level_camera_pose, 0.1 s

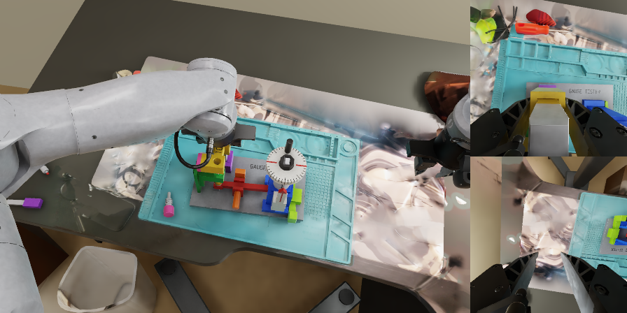R 360 621 302, 0 100 2, -100 0 10, 37. L -28 688 400, 3 97 25, 99 0 -10, 36. Camera 790, 0 88 48, 100 0 0
R590655325500600502400500510037 L493672350503597525599500490036

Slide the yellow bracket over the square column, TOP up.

R590655325500600502400500510038 L493672350503597525600500490049
